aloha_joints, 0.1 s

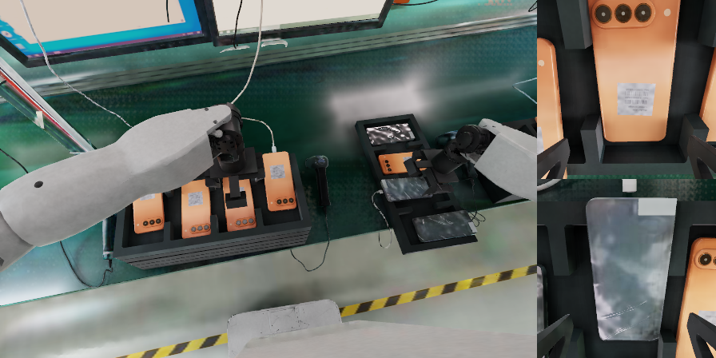R joints -7 -64 30 92 14 -10 68, 456 -448 79, -1 17 -99, 100 0 -1, 89. L joints 59 44 -81 -110 -28 -25 85, 471 89 212, 0 0 -100, 0 100 0, 89. Torso joints -205. Base. Head -9 63. Camera 168 49 803, 45 -6 -89, -15 -99 -1
[1.032, 0.772, -1.419, -1.918, -0.486, -0.434, 1.476, 0.99, -0.120, -1.121, 0.521, 1.600, 0.245, -0.182, 1.195, 0.99, -0.205, 0.000, 0.000, 0.000, -0.150, 1.102]

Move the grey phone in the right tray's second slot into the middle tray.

[1.013, 0.774, -1.419, -1.903, -0.512, -0.426, 1.455, 0.99, -0.122, -1.098, 0.536, 1.578, 0.260, -0.172, 1.186, 0.99, -0.205, 0.000, 0.000, 0.000, -0.150, 1.102]
